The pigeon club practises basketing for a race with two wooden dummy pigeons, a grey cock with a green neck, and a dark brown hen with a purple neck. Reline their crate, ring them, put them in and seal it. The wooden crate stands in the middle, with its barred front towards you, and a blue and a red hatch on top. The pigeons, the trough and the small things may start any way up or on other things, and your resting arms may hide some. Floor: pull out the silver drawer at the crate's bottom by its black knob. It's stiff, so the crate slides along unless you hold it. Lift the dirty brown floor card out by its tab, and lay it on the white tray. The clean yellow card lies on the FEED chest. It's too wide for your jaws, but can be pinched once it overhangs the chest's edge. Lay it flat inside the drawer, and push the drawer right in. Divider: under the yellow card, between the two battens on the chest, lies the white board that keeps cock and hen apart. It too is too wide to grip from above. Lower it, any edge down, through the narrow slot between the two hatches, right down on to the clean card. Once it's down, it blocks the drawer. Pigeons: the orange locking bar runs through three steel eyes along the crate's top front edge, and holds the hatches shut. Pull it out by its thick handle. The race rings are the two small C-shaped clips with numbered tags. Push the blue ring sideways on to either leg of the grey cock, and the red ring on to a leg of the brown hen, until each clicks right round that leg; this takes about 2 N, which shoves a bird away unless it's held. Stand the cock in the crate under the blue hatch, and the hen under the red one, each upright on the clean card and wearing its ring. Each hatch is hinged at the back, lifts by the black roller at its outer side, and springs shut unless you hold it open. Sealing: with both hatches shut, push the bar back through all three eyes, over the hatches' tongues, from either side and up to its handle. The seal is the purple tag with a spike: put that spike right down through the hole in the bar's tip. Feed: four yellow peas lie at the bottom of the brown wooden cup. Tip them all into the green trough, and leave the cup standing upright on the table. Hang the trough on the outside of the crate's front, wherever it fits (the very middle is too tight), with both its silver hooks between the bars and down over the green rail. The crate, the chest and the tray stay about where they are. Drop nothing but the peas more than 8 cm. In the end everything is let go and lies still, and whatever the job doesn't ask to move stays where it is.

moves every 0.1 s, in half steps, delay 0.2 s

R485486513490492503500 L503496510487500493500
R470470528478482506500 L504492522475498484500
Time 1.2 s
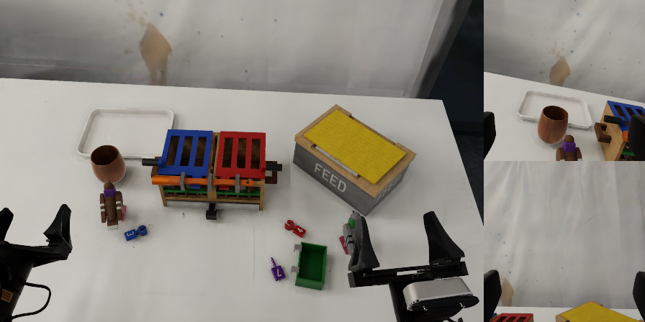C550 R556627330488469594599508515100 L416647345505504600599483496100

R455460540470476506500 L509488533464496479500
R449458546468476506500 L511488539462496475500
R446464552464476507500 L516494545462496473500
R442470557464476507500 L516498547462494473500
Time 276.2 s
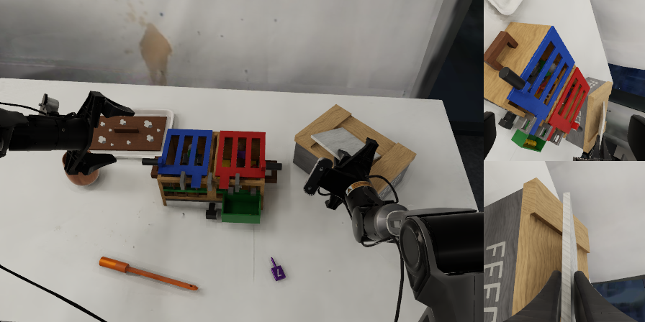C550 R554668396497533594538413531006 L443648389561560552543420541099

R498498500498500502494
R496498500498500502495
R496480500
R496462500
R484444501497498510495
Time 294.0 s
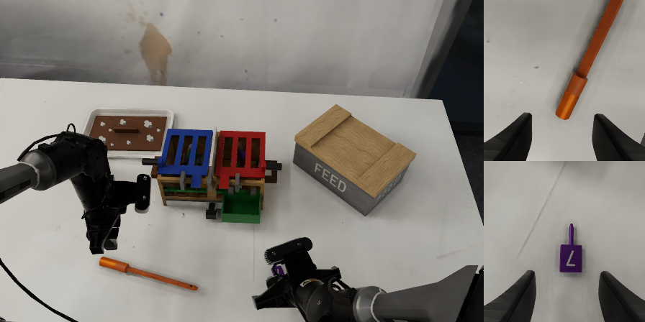C550 R521696337477580556593501537047 L439684349497600494503494400045

R506506500 L497522482511540517500
R506506500 L495524484511534513500
R506506498 L495522488509526511500
R506504498 L498514494506518506500
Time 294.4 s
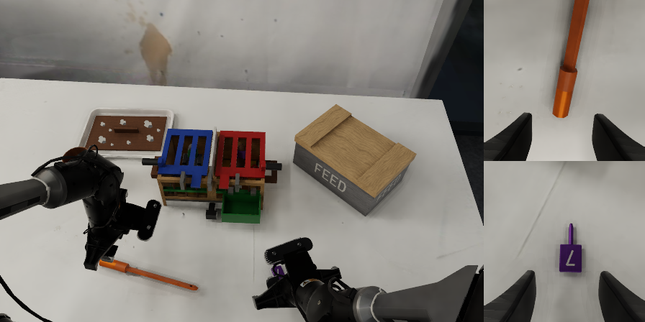C550 R521696337477580556593500537047 L438688345485599500480497402045

R506506498 L500512498506510502500
R506506498 L500514500504504500500
R506506498 L498516500
R506506498 L498518498
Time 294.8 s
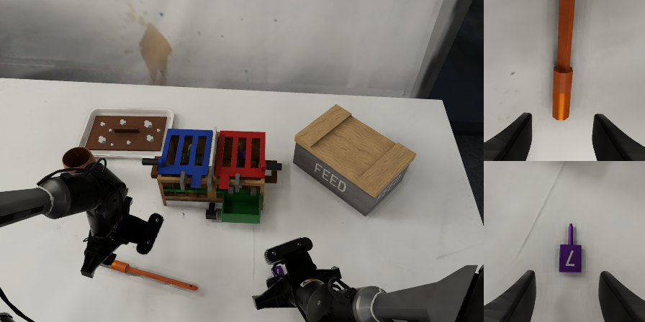C550 R521696337477580556593500537047 L437690345483599504474499404045

R506506498 L496522498502502502500
R506506498 L496518496
R506506498 L498512496
R506506498 L498508496
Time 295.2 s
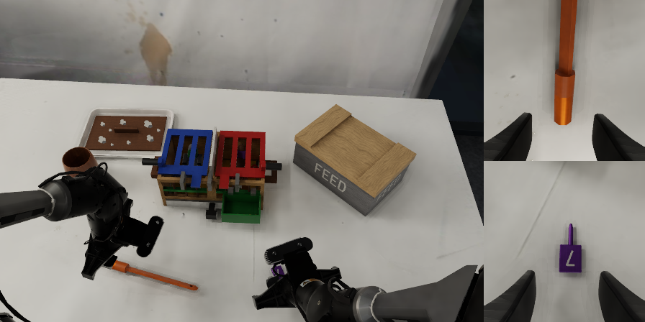C550 R521696337477580556593501537047 L437692345483598505473500404045

R506504498 L500508496
R506504500 L500508496
R506504500 L498506496
R506504498 L498506496
R504504498 L498506496
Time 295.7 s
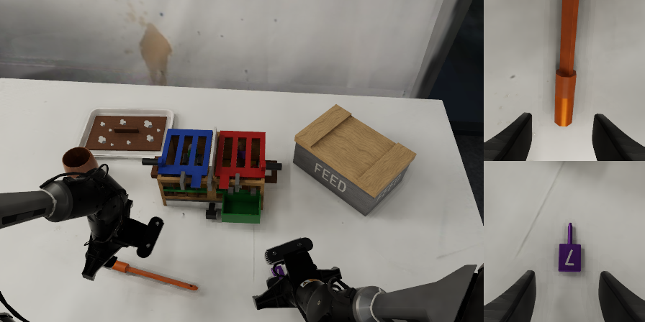C550 R521696337478580556593500537047 L437692345483598505474501404045

R504504498 L500506496
R504504498 L500506496
R504504498 L498506496
R504504498 L498506496
R504504498 L498506496
R504502498 L498506496
L500506496
R502502498 L500504496
L500504498
hold
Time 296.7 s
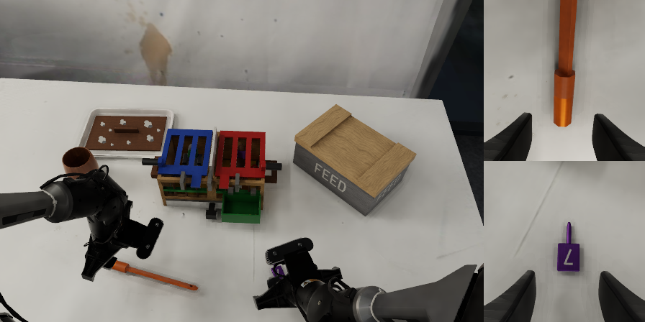C550 R522696337478580556593500537047 L437693345483598505473500404045

hold
hold
hold
hold
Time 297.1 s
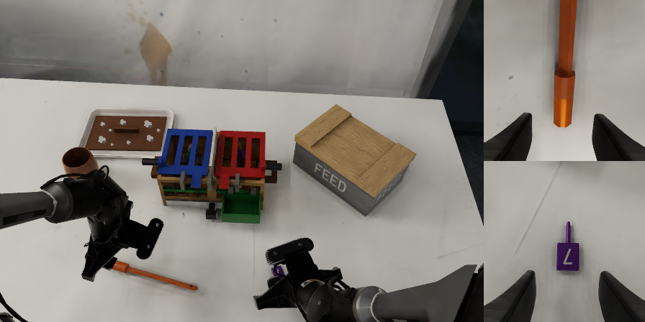C550 R522696337478580556593500536047 L437693345483598505473501404045

hold
hold
hold
R497518512 L498518500498502500500
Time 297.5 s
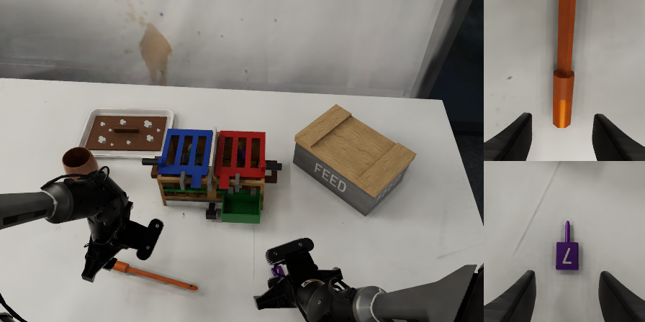C550 R522696337478580556593500536047 L437693345483598505473500404045

R492532525 L494532500
R492528523 L494530502496502500500
R488520523502502504500 L494530504
R488514523 L492528507498502498500
R488512525502502506500 L492528505498504498500
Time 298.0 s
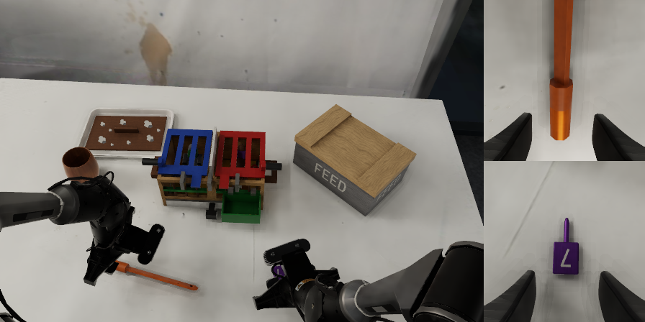C550 R522702339480581555593499537047 L437698344482598504472499404045

R488504521504502506500 L494520504
R487504519 L494518502
R488504521 L494516502
R488504521 L492516503
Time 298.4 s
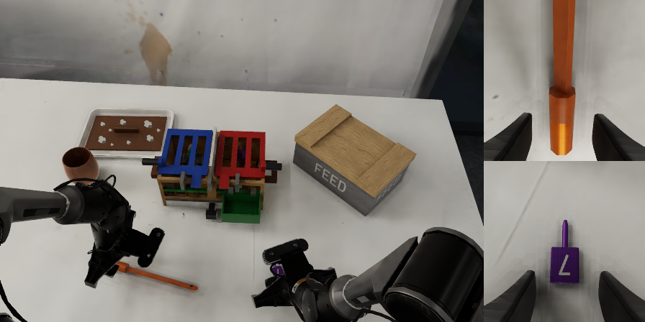C550 R521705341480581555593499536047 L436702345483599503471498404045

R487500517 L492516503
R491500511 L494518502
R494500506 L494514502
R494500504 L494508504
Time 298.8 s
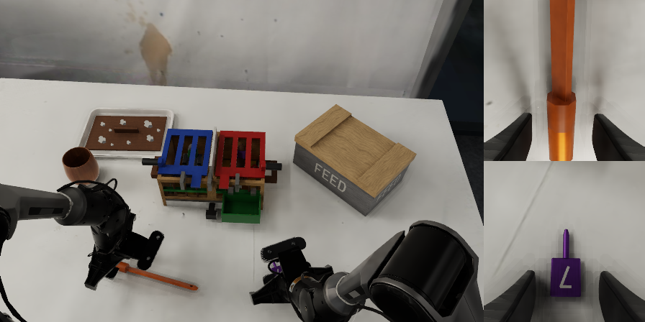C550 R520705343479580556593500536047 L435705345483599503470498405045

R494500504 L496502502
R494500504 L496502502
R494500504 L496504502
R496500504 L496504502
R496500504 L496502502
L496502502
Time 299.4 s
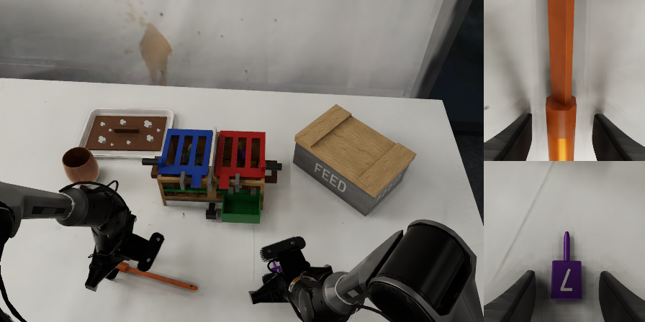C550 R520705343479580556594500535047 L435706345483599503469498405045

L496504502
L496502502
L496502502
L496502502
L496504502
L496502502
R500500498498500500460 L496502502
R500500498498500500460 L496502502
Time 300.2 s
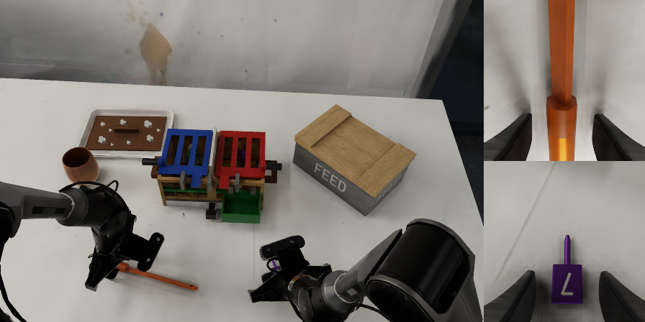C550 R520705344479580557594500535047 L435706345483599503469498405045

R500500498500500500467 L496502502
R500500498500498500479 L496502502
R500500498500498500479 L496502502
R500500498500500500479 L496502502
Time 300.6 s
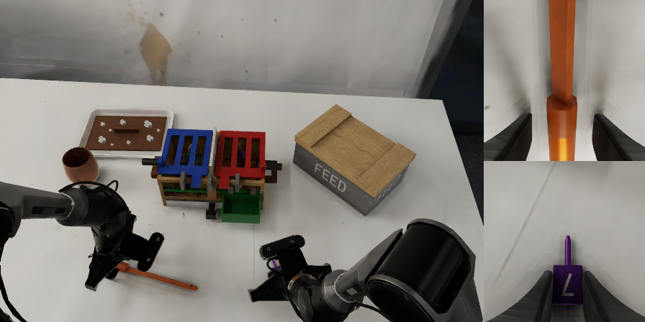C550 R520705344479580556594500535021 L435706345483599503469498405045

R502480498 L496502500498498500460
R502460498 L498502500498500502460
R498450504497510510490 L498502498498500502471
R493450513493518519490 L496502494496500502483
